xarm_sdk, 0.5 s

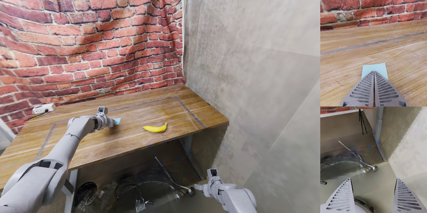R 439 -232 -212, 50 -1 -86, 1 -100 2, 119. L 793 396 20, 79 0 -62, 0 -100 0, 0. Base. Camera 49 23 643, 83 2 -56, 1 -100 -3
right.set_servo_cartesian([438.7, -232.3, -211.8, 178.5, -30.3, 1.4])
right.set_gripper_position(842)
left.set_servo_cartesian([792.6, 396.3, 19.9, 179.8, -51.9, 0.4])
left.set_gripper_position(0)
base.move(0.0, 0.0, 0.0)

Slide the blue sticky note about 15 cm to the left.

right.set_servo_cartesian([438.9, -232.3, -211.8, 178.5, -30.2, 1.4])
right.set_gripper_position(847)
left.set_servo_cartesian([793.2, 396.0, 14.4, 180.0, -51.9, 0.0])
base.move(-0.1, 0.0, 0.0)
